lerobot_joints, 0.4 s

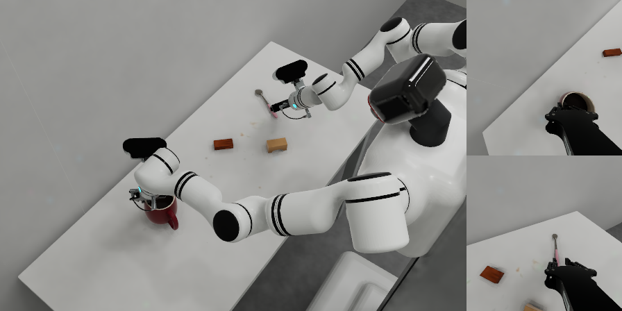R joints 48 96 26 75 15 -66 -74, 450 -262 61, 55 -27 -79, -44 -90 0, 28. L joints -51 -102 -95 -37 140 -59 42, 532 255 105, 39 -11 -91, -65 -74 -19, 6. Camera -56 662 1199, 36 -48 -80, -80 -59 0
{"right_j1.pos": 47.9, "right_j2.pos": 95.9, "right_j3.pos": 26.1, "right_j4.pos": 75.4, "right_j5.pos": 15.2, "right_j6.pos": -66.4, "right_j7.pos": -73.6, "right_grip.pos": 45, "left_j1.pos": -50.9, "left_j2.pos": -101.8, "left_j3.pos": -94.7, "left_j4.pos": -36.5, "left_j5.pos": 140.0, "left_j6.pos": -59.2, "left_j7.pos": 42.2, "left_grip.pos": 10}

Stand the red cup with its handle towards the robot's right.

{"right_j1.pos": 47.2, "right_j2.pos": 94.5, "right_j3.pos": 25.1, "right_j4.pos": 77.7, "right_j5.pos": 14.7, "right_j6.pos": -65.4, "right_j7.pos": -74.6, "right_grip.pos": 74, "left_j1.pos": -47.1, "left_j2.pos": -103.5, "left_j3.pos": -92.6, "left_j4.pos": -46.4, "left_j5.pos": 144.8, "left_j6.pos": -62.2, "left_j7.pos": 31.2, "left_grip.pos": 0}
